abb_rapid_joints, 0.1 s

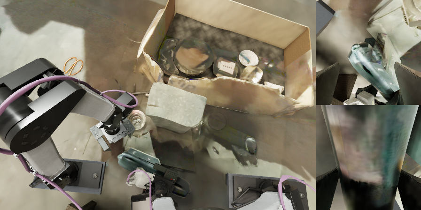R joints 102 145 60 -2 21 30, -19 -5 79, 34 12 -93, 90 -34 28, 87. L joints -34 118 34 -21 -3 -76, 117 198 167, -19 17 -97, 65 -72 -25, 87. Camera 84 7 885, 26 6 -96, 8 -100 -4
T_ROB_R: MoveAbsJ [101.7,144.8,60.3,-2.1,20.8,29.7], vmax, fine, tool0;
T_ROB_R: g_MoveTo 87.0;
T_ROB_L: MoveAbsJ [-33.8,117.5,34.0,-20.8,-2.5,-76.1], vmax, fine, tool0;
T_ROB_L: g_MoveTo 87.0;

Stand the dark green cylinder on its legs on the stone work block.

T_ROB_R: MoveAbsJ [101.6,144.5,59.9,-2.3,20.7,29.6], vmax, fine, tool0;
T_ROB_R: g_MoveTo 47.2;
